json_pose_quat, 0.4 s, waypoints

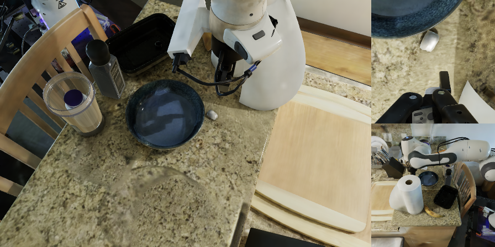R 740 17 116, 0 5 -100, -47 88 4, 46. Camera 916 -320 641, -29 33 -90, 75 66 0
{"arm": {"position": [0.740, 0.017, 0.116], "rotation": [0.007, -0.242, 0.970, 0.022], "gripper": 0.046}}

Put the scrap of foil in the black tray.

{"arm": {"position": [0.749, 0.016, 0.118], "rotation": [0.000, -0.246, 0.969, 0.000], "gripper": 0.047}}
